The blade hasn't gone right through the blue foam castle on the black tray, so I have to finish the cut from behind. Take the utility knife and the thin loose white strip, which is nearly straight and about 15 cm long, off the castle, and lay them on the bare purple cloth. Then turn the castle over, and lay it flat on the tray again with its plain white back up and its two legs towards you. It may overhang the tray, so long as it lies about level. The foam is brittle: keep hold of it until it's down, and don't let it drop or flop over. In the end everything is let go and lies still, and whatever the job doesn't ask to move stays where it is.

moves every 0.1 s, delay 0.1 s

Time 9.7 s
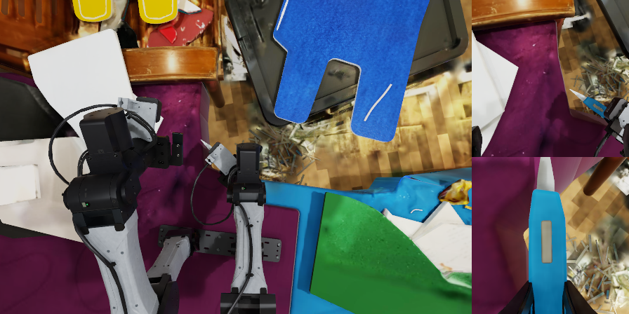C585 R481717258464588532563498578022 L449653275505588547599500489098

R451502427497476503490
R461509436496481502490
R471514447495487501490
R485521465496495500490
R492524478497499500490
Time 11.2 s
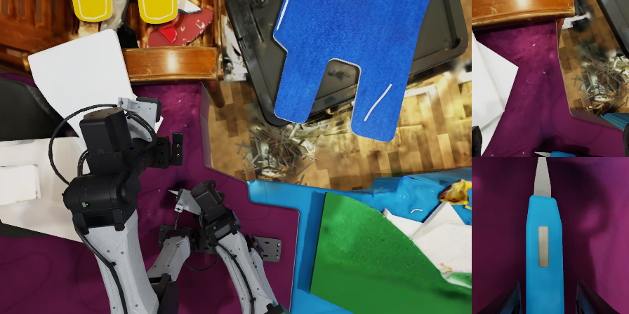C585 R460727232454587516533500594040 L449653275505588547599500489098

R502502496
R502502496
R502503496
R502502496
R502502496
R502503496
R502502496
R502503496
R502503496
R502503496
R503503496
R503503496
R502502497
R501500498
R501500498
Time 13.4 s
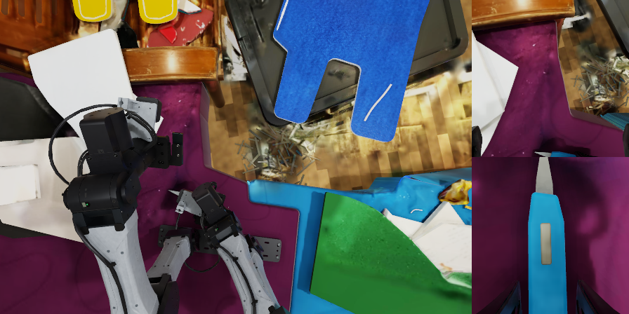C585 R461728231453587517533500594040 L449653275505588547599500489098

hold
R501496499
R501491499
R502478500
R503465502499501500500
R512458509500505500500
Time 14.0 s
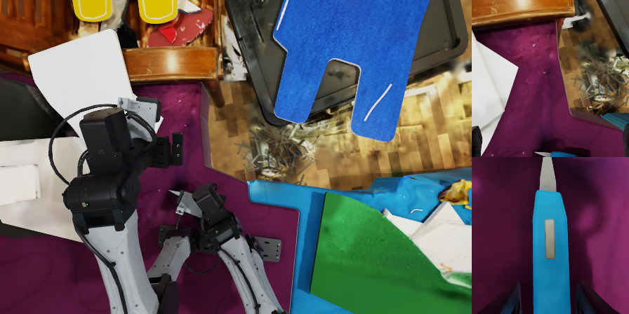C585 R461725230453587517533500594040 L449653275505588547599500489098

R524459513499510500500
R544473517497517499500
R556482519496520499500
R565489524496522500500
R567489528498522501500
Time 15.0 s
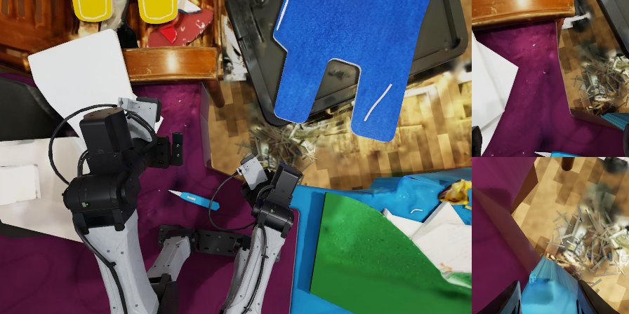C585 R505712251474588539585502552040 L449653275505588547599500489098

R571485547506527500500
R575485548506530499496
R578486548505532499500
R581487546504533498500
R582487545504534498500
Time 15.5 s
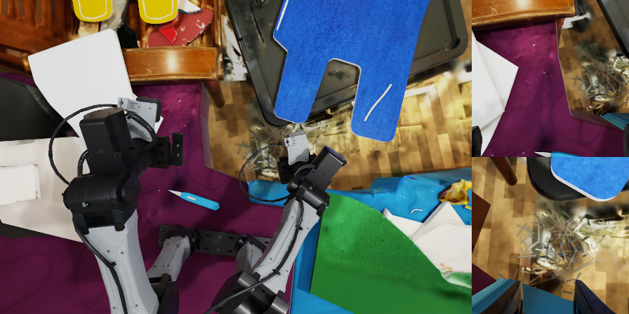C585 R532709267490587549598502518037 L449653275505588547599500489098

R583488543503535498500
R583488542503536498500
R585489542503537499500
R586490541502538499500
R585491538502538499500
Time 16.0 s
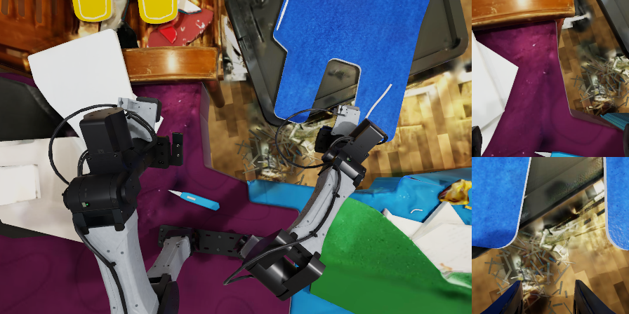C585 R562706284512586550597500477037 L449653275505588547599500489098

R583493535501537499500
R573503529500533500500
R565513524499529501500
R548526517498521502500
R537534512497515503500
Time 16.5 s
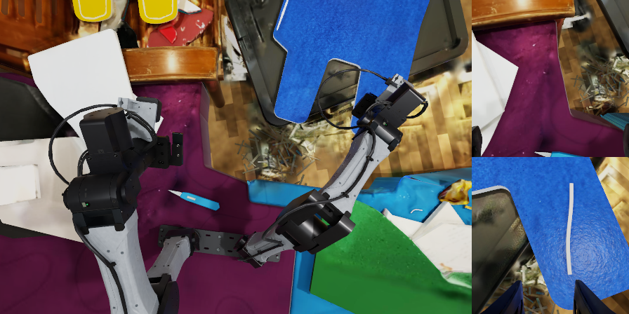C585 R590704301532583546582500442037 L449653275505588547599500489098

R525530506497510502500
R519522503498506501500
R514511500499504499500
R512503499500503498500
R512501499500503498500
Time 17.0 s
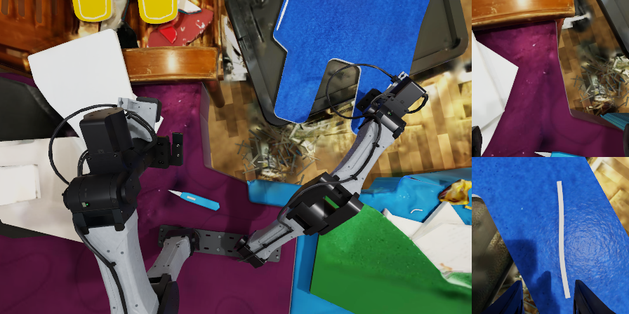C585 R595714304533585541577501436037 L449653275505588547599500489098

R511501499500503498500
R511501500
R511501500
R511501500
R511501500
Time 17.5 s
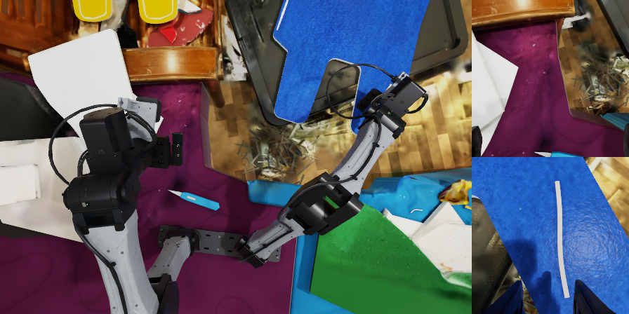C585 R596714304533585540576501435037 L449653275505588547599500489098

R511501500
R509502499
R507503498
R504503499
R502501501
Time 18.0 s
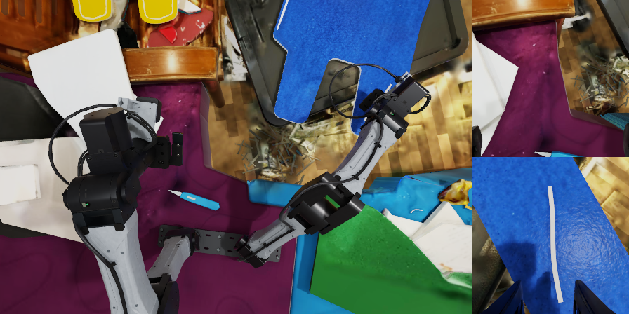C585 R598714304535585540575500434037 L449653275505588547599500489098

hold
hold
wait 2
R502504502500499500495
R504507504501499500495
R508515509
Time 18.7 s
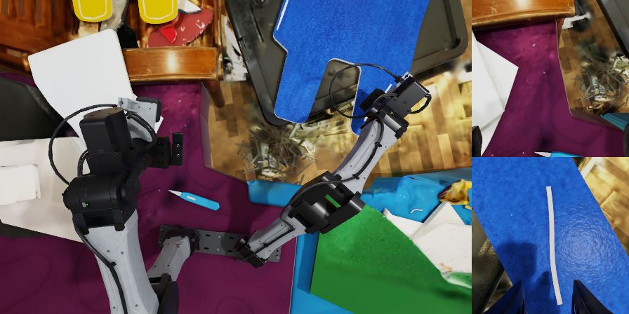C585 R598714304535585540575500434033 L449653275505588547599500489098

R512522512502499498500
R517530517502499498500
R519534519503499497500
R521532521504499497495
R520528519504499497495
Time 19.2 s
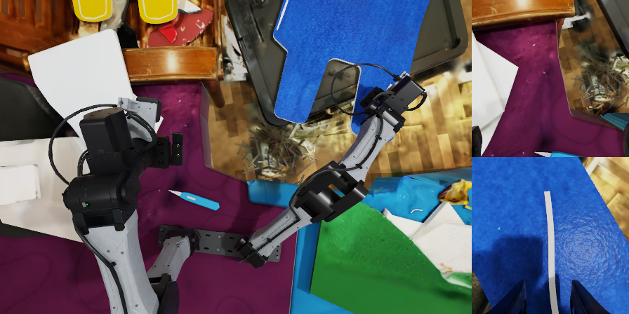C585 R603726309536584540575500433031 L449653275505588547599500489098

R517519516503499497500
R513512514503499497500
R508505510502499498500
R505502507
R502502503
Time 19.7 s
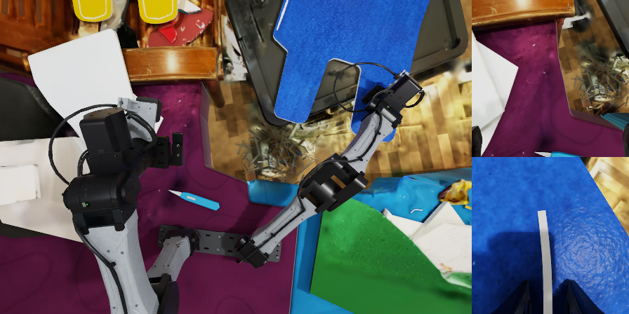C585 R609734314538582542574500433028 L449653275505588547599500489098

R499502501
R499502501
R499502500
R499502501
R499502500
R499502500
R499502500
R499502500
R499502500
R499502500
R499502500
R499502500
hold
R499502500
hold
R499502500
hold
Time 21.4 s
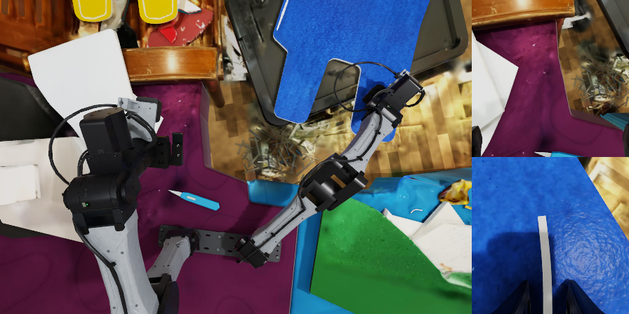C585 R609734315538582543575500433028 L449653275505588547599500489098

R499502500
R499502500
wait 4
R499502500
R499503500500499500494
R499503500500500500494
R499503499500500500490
R499504499500500501493
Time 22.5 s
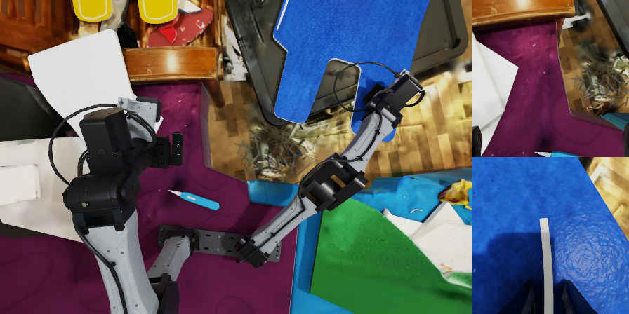C585 R610734315538581544575500434021 L449653275505588547599500489098

R499504498
R498504497
R498504497
R498503497
R498503497499500501484
R498503497499500501484
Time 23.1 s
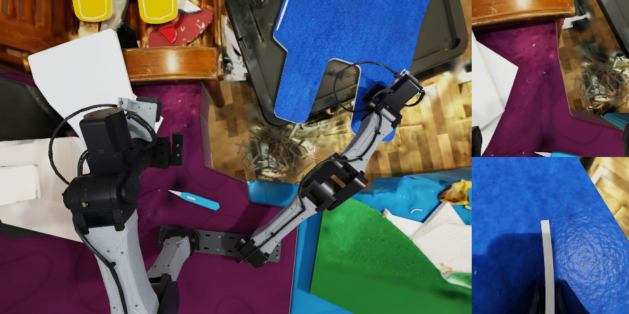C585 R610734316538581544575500434010 L449653275505588547599500489098

R498504496
R498503497
R498503496
R498503496
R498503496
R498503497
R498503496
R498503497
R498503496
R498503496
R498503496
R498503496
R498503496
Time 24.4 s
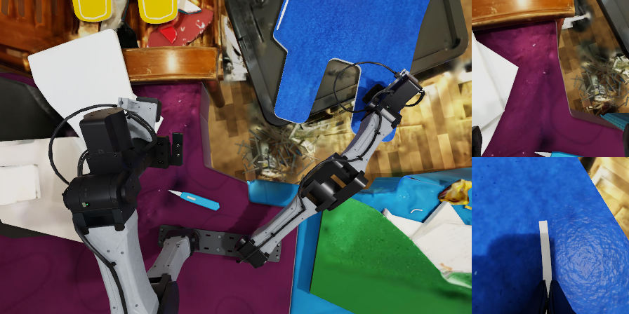C585 R610735316539581545576500434004 L449653275505588547599500489098

R498503496
R498503496
R498503496
R498503496
R498503496
R498503496
R498502496
R498502496
R498502496
R498502497
R498502497
R498502497
R498502496
R498502497
R498502496
R498501496
R498500497
R498494497
R498487496
R496476496
R494464495498499501496
R484455490498495501496
R475446488499491500496
R461444484502485498496
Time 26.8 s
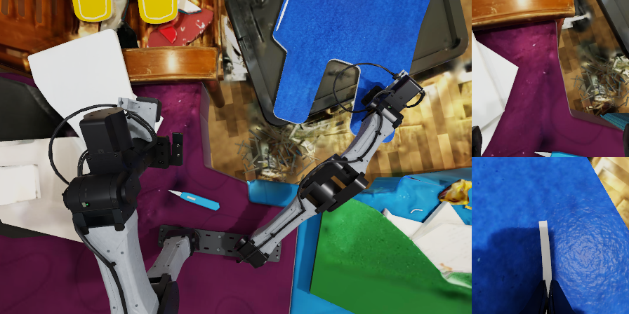C585 R606733312534584541577500436004 L449653275505588547599500489098

R452444485506479496496
R441450485508473494496
R437455489511469493496
R435459490512467493497
R432462493513466493496
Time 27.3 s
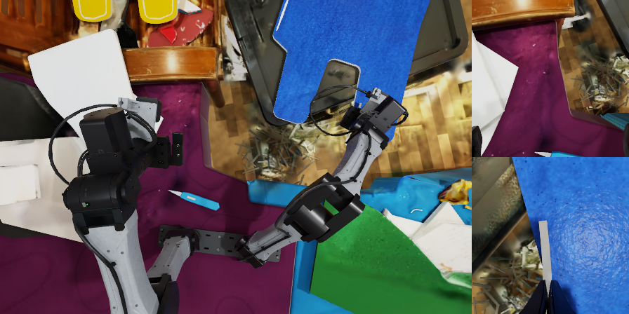C585 R582727296518588544590503456004 L449653275505588547599500489098

R429463494513464493496
R427465492513464493497
R427467490512464494496
R427469488511464495496
R426472486511464496496
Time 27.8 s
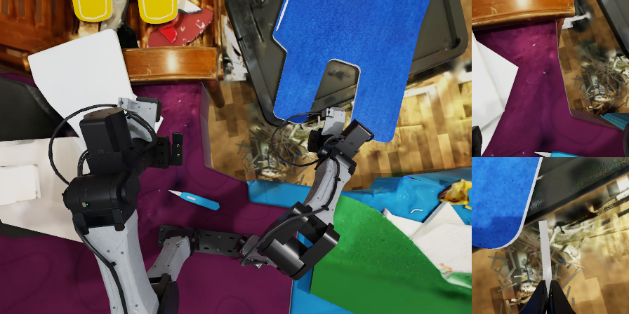C585 R553723284498586551600505495004 L449653275505588547599500489098

R422476482510464497496
R420479478508465498496
R420481476507465499496
R420482474506466500496
R419483472505466501496
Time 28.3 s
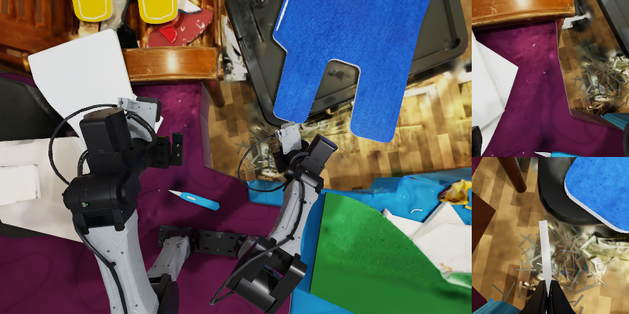C585 R523720274478584550593503537004 L449653275505588547599500489098

R418485470505466501496
R419486469504467502496
R420487467503468502496
R420488466503469503497
R423489466503471503496
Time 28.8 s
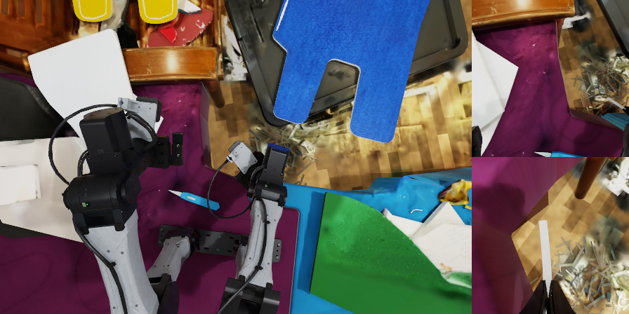C585 R491718261458583537568501574004 L449653275505588547599500489098

R427491467502473503496
R439496474501478503496
R449501480501483502497
R466508490502490502496
R476512498503495502496
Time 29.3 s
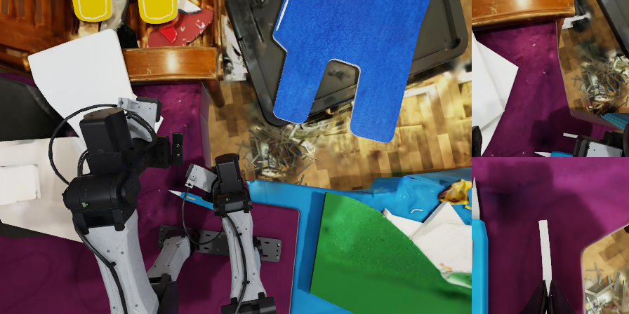C585 R465719247446583518535503593004 L449653275505588547599500489098

R487513505503499502496
R491511510505501502496
R493505512506501502496
R493500512506501502496
R493495512506500503518
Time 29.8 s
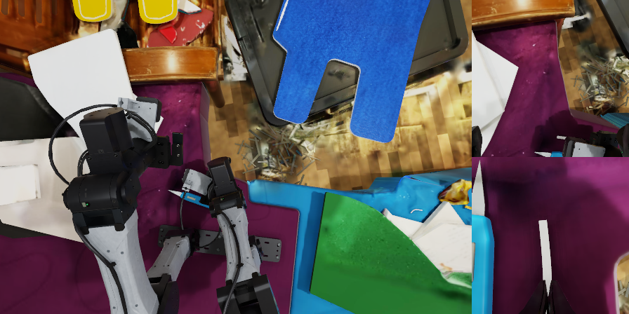C585 R462727245447583515533505594004 L449653275505588547599500489098

R493493510505500503518
R493493508504500502514
R494493507503500502500
R494493506503500502500
R494493506503500502500
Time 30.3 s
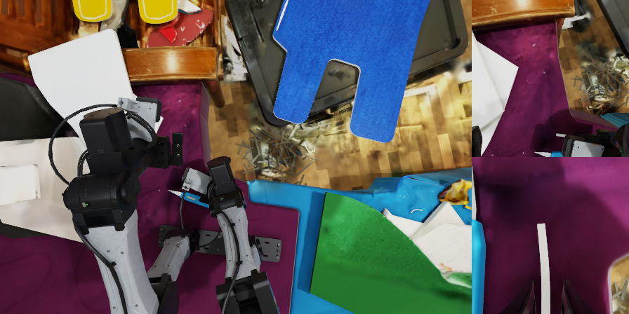C585 R462728246446583517533503594021 L449653275505588547599500489098

R494493506503500502500
R494493506503500502500
R495493505
R495493505
R495493505
R494493505
R494492506
R494493506
R494492506
R494492506
R495493505
R495492506
R494492506
R494492506
R494492506
R494492506
R495492506
R495493506
R496493506
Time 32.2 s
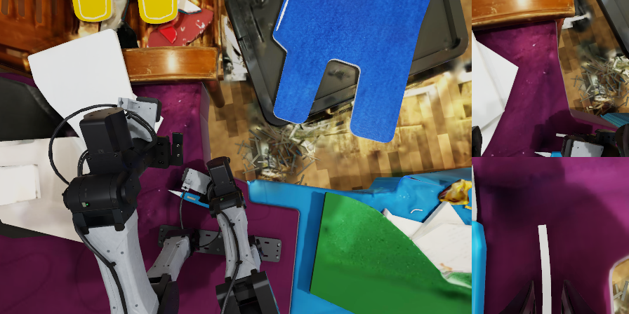C585 R462728246446582517533503594021 L449653275505588547599500489098

R496493506
R496493506
R496493505
R496493505
R497493505
R497493506
R497489506
R497486506
R498476506
R499467507502501502500
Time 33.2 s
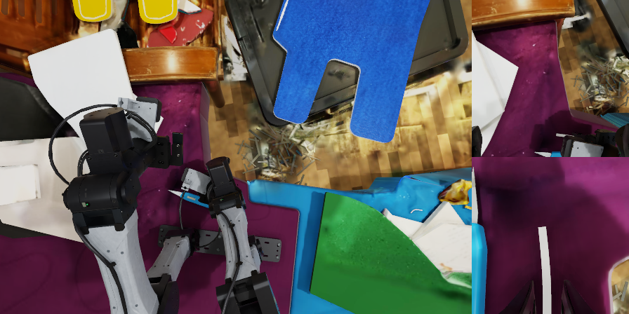C585 R461727246446582517533502594021 L449653275505588547599500489098

R509460511501506503500
R518460511498510505500
R534467513494517508509
R543472514492520511509
R552478518491524514512
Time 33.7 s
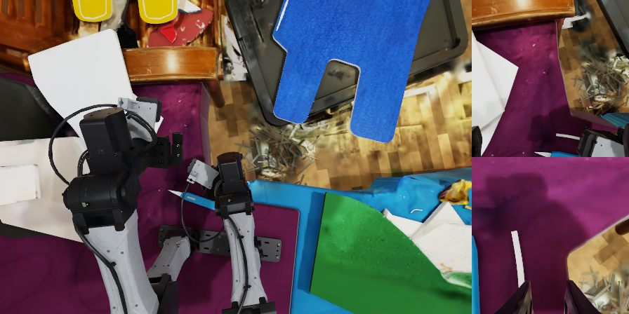C585 R469715253446580526548503588027 L449653275505588547599500489098

R556481521492526516507
R557484524492528517511
R558484525493528518507
R558482528495529518511
R560481530495530519507
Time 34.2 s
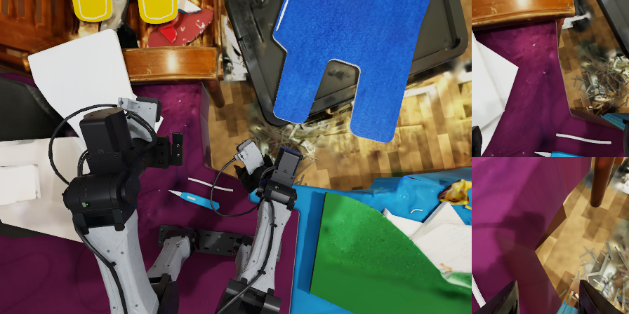C585 R496712262448575541579523557044 L449653275505588547599500489098

R560481530495532519510
R561482531494533519507
R562484528495533520508
R564485527495534521505
R565488523497534523500
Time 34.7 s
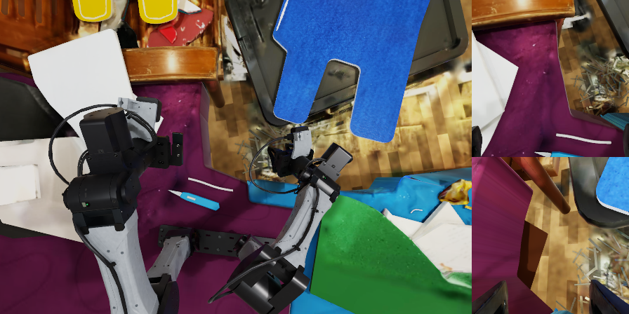C585 R523709272456570556589543516059 L449653275505588547599500489098

R565489520499534524500
R565490517501533525500
R566491515502533526500
R568490515503533526500
R569490515503533525500
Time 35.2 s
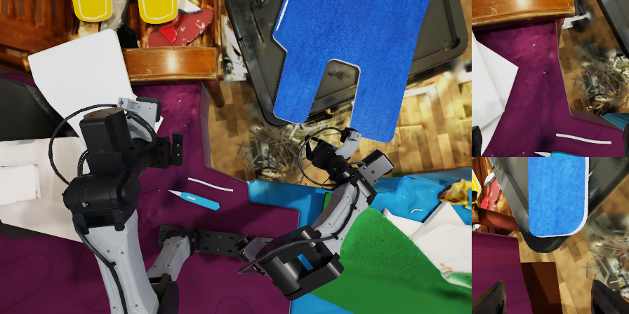C585 R550710277467562571571566475060 L449653275505588547599500489098

R569490514504532525500
R571490514504533525500
R569493511504531524500
R568496509504529522500
R562502505505524519500
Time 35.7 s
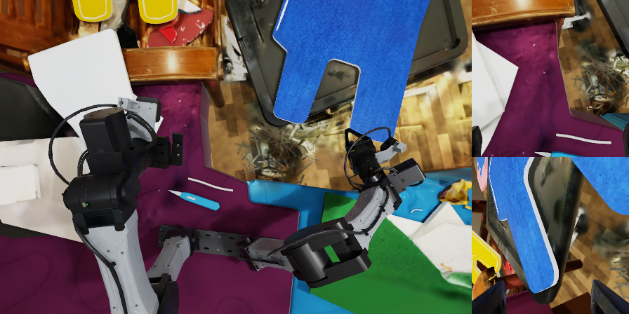C585 R576711279483555582533581452060 L449653275505588547599500489098

R558507501505521516500
R551513496506515512500
R546516492506511508500
R538515492507507505500
R532512493506504502500
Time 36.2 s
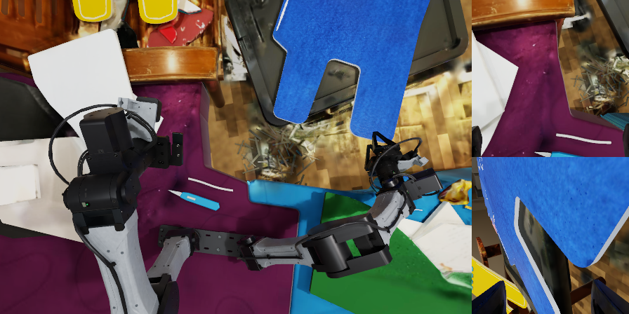C585 R595719277493551586504586449060 L449653275505588547599500489098

R524505497506502500500
R518499500506500499500
R512495501505500498500
R510493501505499498500
R508493501504499498500
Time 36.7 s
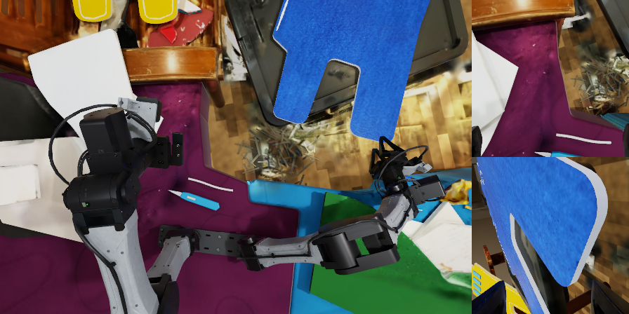C585 R600724275495549587499587451060 L449653275505588547599500489098

R508494501504499498500
R507495501503500498500
R507496501503500498500
R507496500503500498500
R506496500503499498500
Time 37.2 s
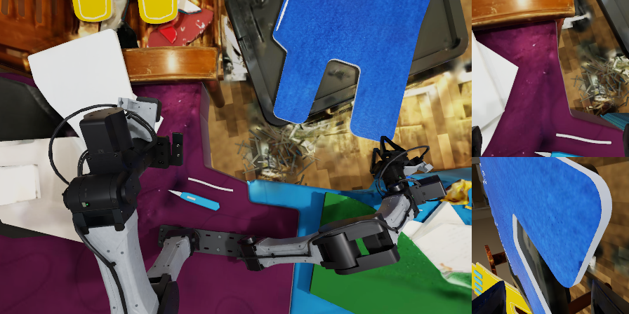C585 R601723275495548588499588452060 L449653275505588547599500489098

R506496500503499498500
R506496500503499498500
R506496500502499498500
R506497500502499498500
R506497500502499498500
R506497500502499498500
R506497500502499498500
R506497500502499498500
R504497500
R502498499
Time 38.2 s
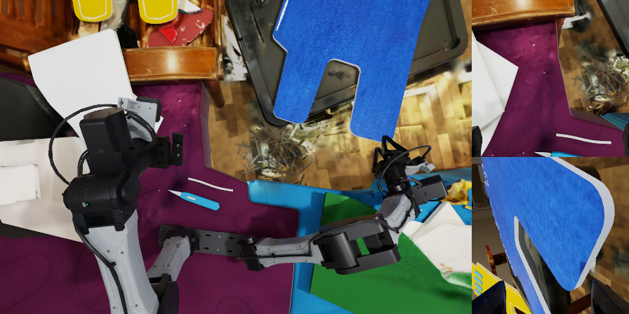C585 R602723275495547588500588453060 L449653275505588547599500489098

hold
hold
hold
R500504502
R500508503
R500518506
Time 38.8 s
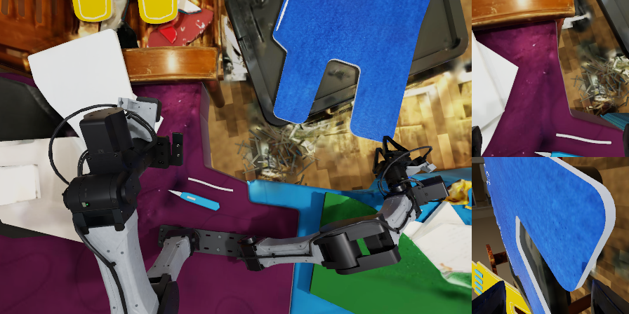C585 R602723275495547588501588453060 L449653275505588547599500489098

R501526510
R501528515
R501527519
R500519526
R501513531501501497500
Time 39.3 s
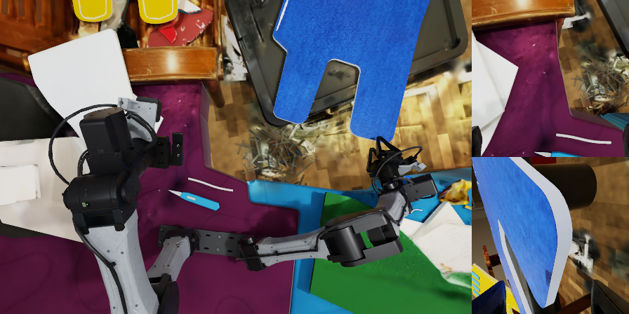C585 R602734277493547588498588453060 L449653275505588547599500489098

R503509531501501497500
R505508529500502497500
R506506523500503497500
R505505517499503497500
R504503511499503498468
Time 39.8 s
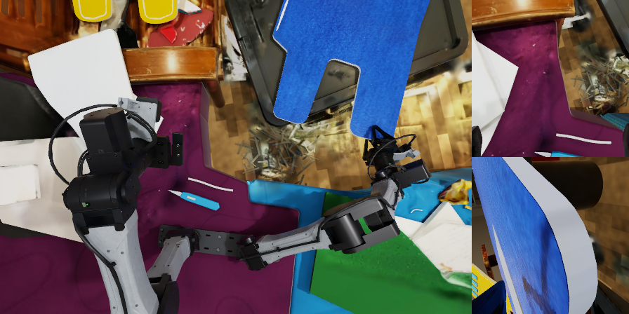C585 R601738287493545589500589454060 L449653275505588547599500489098

R505502508499503498468
R504501506499502498483
R503501505499502498500
R503502505499502498500
R502502505
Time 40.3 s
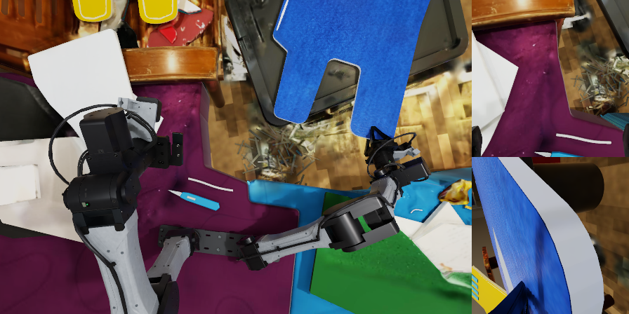C585 R602738288493545589500589455030 L449653275505588547599500489098

R502502505
R502502504
R502502504
R501502504
R502502504
R502502504
R502502504
R502503504
R502503504
R501503504
R501502504
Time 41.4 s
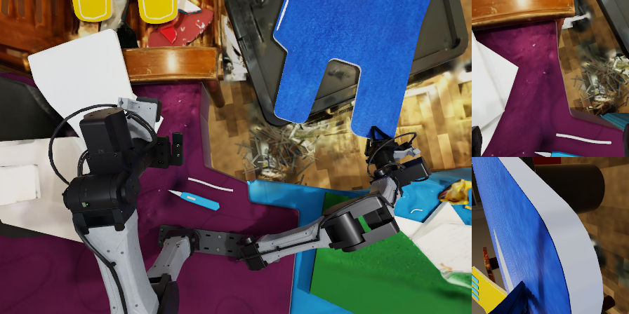C585 R602738288494545589500589455030 L449653275505588547599500489098

R501502504
R501503503
R501503503
R501503503
R501502503
R501503503
R501503503
R500503502
R500503502
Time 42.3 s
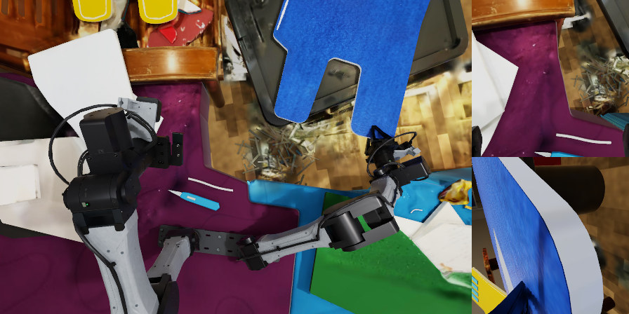C585 R602738289495545589500589455030 L449653275505588547599500489098

R500503501
R500503501
R500503501
R500503501
R500503501
R500500501500501499500
R500497501502501499500
R499489501507501500491
R498481500510500501491
R498470501514500501486
R501462500516500500488
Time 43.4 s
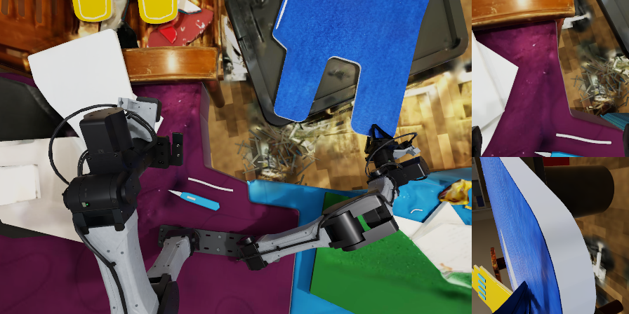C585 R602737290495539592499592461025 L449653275505588547599500489098

R502452502517500499486
R504443503518501498488
R504433505519501497487
R504428506519501498490
R503426505517502500486
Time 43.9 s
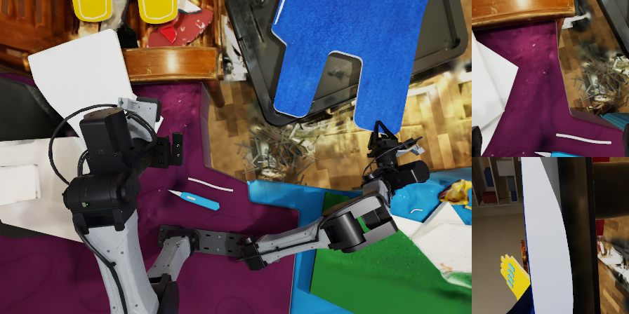C585 R601724292494519598500598481013 L449653275505588547599500489098

R501428504515502501489
R498420503514502496490
R495406504514502488491
R489391503514502478491
R486382501514503471491
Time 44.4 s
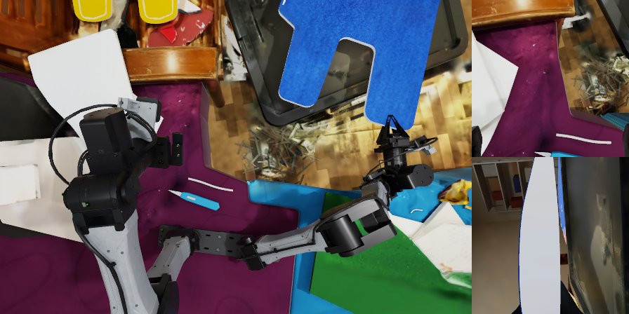C585 R602706293498506600497600494010 L449653275505588547599500489098

R483388499513504467491
R482400497511505465491
R481418496509507465491
R481430496507508465491
R482437496505509466491
